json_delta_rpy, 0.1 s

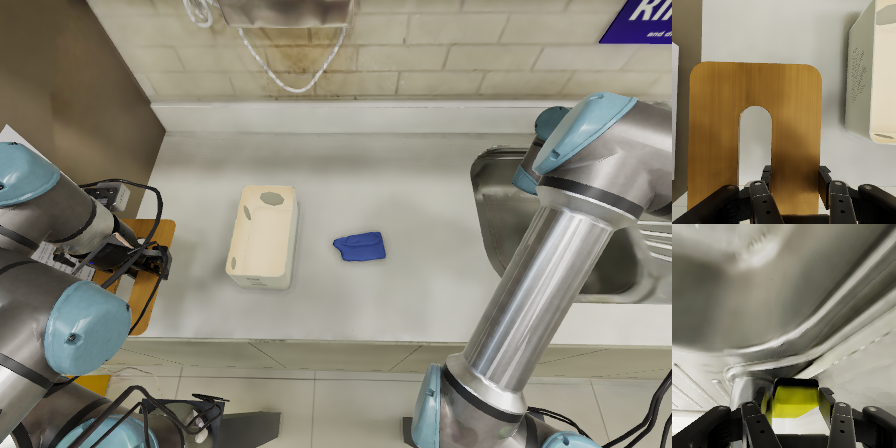R 731 -679 20, 34 -75 -57, 91 42 0, 56. L 284 348 164, 0 -1 -100, 3 -100 1, 47. Camera 80 -9 755, 47 3 -88, 3 -100 -2

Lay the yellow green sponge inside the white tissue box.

{"right": {"position": {"x": -0.2, "y": 0.1, "z": 0.6}, "grip": 0.46}, "left": {"grip": 0.08}}
